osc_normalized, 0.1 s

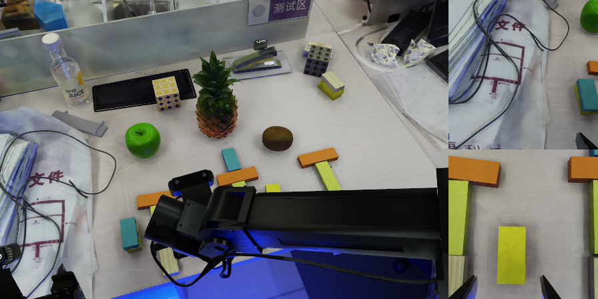R 279 21 81, 50 2 -86, 3 -100 0, 46. L 234 285 164, 82 1 -57, 1 -100 0, 87. Camera 3 52 720, 56 -15 -82, -27 -96 0

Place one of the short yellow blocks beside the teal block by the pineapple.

[0.037, -0.002, -0.063, 0.001, -0.002, -0.004, -0.04, 0.000, 0.000, 0.000, 0.000, 0.000, 0.000, -1.00]
